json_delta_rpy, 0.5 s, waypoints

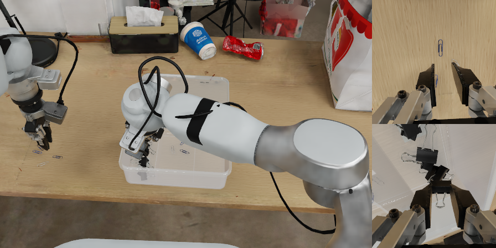R 673 109 56, 50 13 -86, 26 92 29, 24. L 627 355 57, 0 0 -100, -100 3 0, 20. Camera 8 -15 865, 66 1 -75, 4 -100 1

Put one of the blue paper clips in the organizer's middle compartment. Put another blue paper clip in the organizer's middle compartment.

{"right": {"position": {"x": 2.4, "y": 0.1, "z": -6.5}, "rotation": {"roll": -0.2, "pitch": -0.3, "yaw": -0.2}, "grip": 0.35}, "left": {"position": {"x": -0.1, "y": 0.0, "z": -0.1}, "rotation": {"roll": 0.1, "pitch": 0.0, "yaw": 0.0}, "grip": 0.19}}
